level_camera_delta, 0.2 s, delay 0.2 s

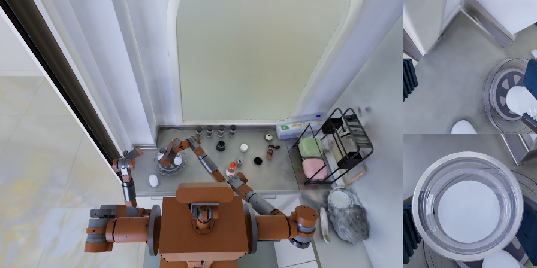R -211 1221 670, -53 83 19, 33 0 94, 59. L -371 1166 631, 0 83 56, 78 -35 52, 88. Camera 1332, 2 82 57, 100 -3 0

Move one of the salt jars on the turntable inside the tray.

R495535541500497500459 L500500500
